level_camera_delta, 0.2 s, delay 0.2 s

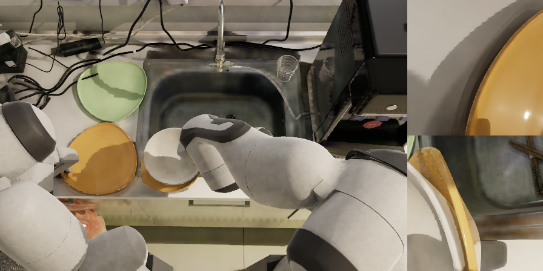R -20 1001 331, -54 84 11, 82 55 -17, 10. L -458 1116 338, 33 93 15, 85 -36 39, 25. Camera 1343, -1 92 38, 100 1 0

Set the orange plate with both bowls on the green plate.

R500500500500500500490 L502499498500500500501
